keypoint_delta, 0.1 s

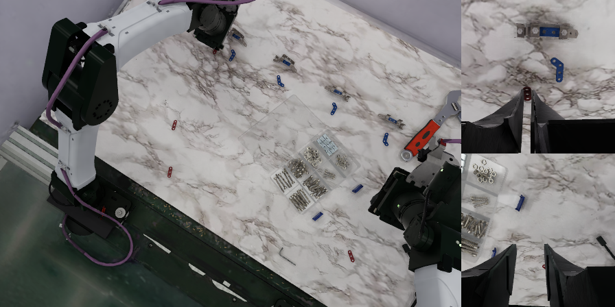R 317 645 19, 20 89 41, 90 0 -43, 30. L -40 725 430, 21 91 36, 86 0 -51, 8. Camera 770, -1 98 19, 100 1 0

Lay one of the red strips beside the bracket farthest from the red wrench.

R500500500504500498496500502 L506512505499494514513494505
